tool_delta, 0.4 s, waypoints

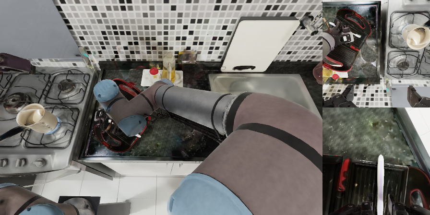R -177 732 297, 0 100 0, -47 0 -88, 28. L -386 333 300, 2 88 48, -100 0 4, 88. Camera 948, -1 87 48, 100 1 0

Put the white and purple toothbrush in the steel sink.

R499501527500500500501
